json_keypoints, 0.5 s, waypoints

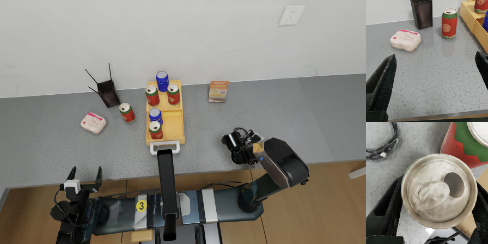R 198 -368 83, 39 -50 -77, -78 -63 1, 64. L 128 323 204, 100 -5 -8, -5 -100 -6, 89. Camera -142 -49 978, 51 -2 -86, -8 -100 -2
{"right": {"points": [150.4, -307.9, 175.6, 230.4, -341.9, 82.8, 164.6, -394.9, 83.8]}, "left": {"points": [8.7, 329.4, 213.7, 125.2, 269.0, 200.9, 131.2, 377.8, 207.9]}}

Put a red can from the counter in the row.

{"right": {"points": [151.4, -307.6, 187.4, 240.9, -335.6, 96.9, 161.7, -399.2, 95.3]}, "left": {"points": [30.8, 328.3, 222.2, 141.3, 263.0, 191.9, 152.9, 371.4, 197.6]}}
